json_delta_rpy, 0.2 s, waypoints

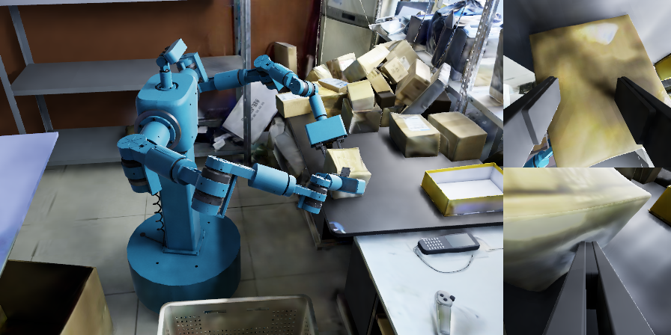R 705 -302 79, 40 73 -55, 91 -39 15, 0. L 661 -138 79, 33 -74 -58, 94 19 28, 49. Camera 501 -1558 992, -9 82 -56, 99 11 0

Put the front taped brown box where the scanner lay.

{"right": {"position": {"x": -1.3, "y": 1.8, "z": -0.2}, "rotation": {"roll": 0.0, "pitch": 0.1, "yaw": 0.3}}, "left": {"position": {"x": -0.1, "y": -0.1, "z": -0.1}, "grip": 0.67}}
